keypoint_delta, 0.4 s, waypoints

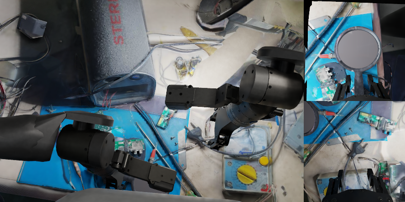R 136 723 212, -17 99 3, 16 0 99, 50. L -62 784 121, 17 98 -5, -26 0 -97, 37. Camera 814, 0 93 36, 100 0 0

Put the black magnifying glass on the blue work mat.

R500500500499500496501500505 L492465514497501494505500502
